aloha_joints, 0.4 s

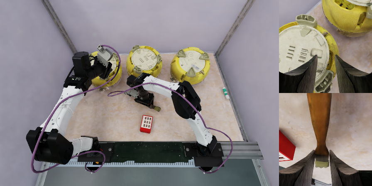R joints 50 131 107 -70 2 -16, 263 -19 42, -3 -7 -100, 91 -42 0, 24. L joints -7 73 64 -16 22 27, 390 211 270, 79 -47 -40, -59 -76 -27, 30. Camera -109 19 852, 50 3 -87, 1 -100 -4
[-0.119, 1.269, 1.117, -0.279, 0.391, 0.477, 0.33, 0.865, 2.293, 1.859, -1.220, 0.037, -0.273, 0.27]

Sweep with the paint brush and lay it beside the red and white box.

[-0.119, 1.269, 1.117, -0.279, 0.391, 0.477, 0.34, 0.922, 2.094, 1.815, -1.248, -0.004, -0.213, 0.00]
